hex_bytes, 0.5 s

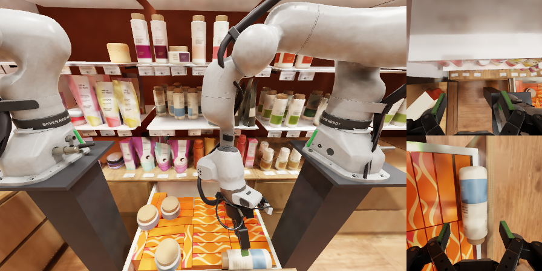R 140 568 270, 17 90 -39, 2 -40 -92, 86. L -700 -105 547, 0 87 49, 100 -2 4, 91. Camera 851, 1 46 89, 100 -1 0

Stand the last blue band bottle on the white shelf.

7CE8069248008008000EF800800800800800800000
